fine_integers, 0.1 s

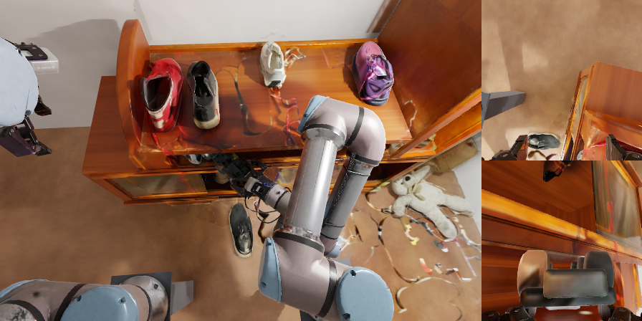R 420 -25 575, 70 68 -24, -70 72 0, 72. L 340 351 991, -1 4 -100, 98 21 0, 87. Camera 66 -3 1420, 41 -5 -91, -7 -100 2
42042,-2486,57503,-6949,17074,5455,7191,34030,35096,99067,-19504,-24225,-355,8668

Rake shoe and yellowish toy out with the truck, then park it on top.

41662,-2133,57599,-6948,17059,5456,3216,34035,35097,99073,-19508,-24218,-328,8760
